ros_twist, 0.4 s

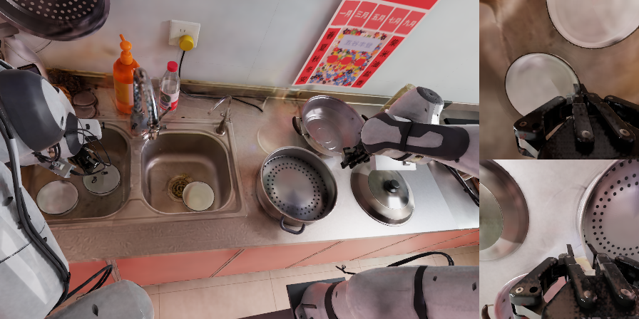R 400 -440 316, 0 0 -100, -1 100 0, 26. L 514 371 64, -11 -16 -98, 54 82 -19, 5. Camera 2 203 1051, 47 -31 -83, -15 -95 27

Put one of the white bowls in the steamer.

right_twist: {linear: {x: 0.000, y: 0.000, z: 0.000}, angular: {x: 0.00, y: 0.00, z: 0.00}}
right_gripper: {position: 0.026}
left_twist: {linear: {x: -0.014, y: 0.020, z: 0.113}, angular: {x: 0.00, y: 0.00, z: 0.00}}
left_gripper: {position: 0.000}
